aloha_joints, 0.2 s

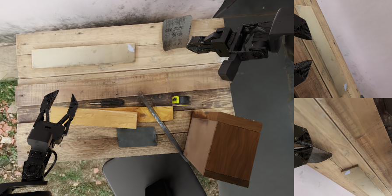R joints -80 -82 109 -68 14 -47 8, 443 -468 72, 49 45 -75, 67 36 65, 3. L joints -9 24 -32 -127 0 52 -13, 500 3 117, 72 -53 -45, -68 -67 -29, 44. Camera 305 -210 758, 7 -4 -100, -50 -87 0
[-0.164, 0.423, -0.551, -2.215, -0.003, 0.899, -0.231, 0.47, -1.390, -1.434, 1.904, -1.186, 0.245, -0.821, 0.142, 0.03]

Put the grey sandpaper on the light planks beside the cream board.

[-0.066, 0.382, -0.424, -2.288, 0.066, 0.933, -0.216, 0.47, -1.335, -1.387, 1.936, -1.130, 0.279, -0.814, 0.048, 0.35]
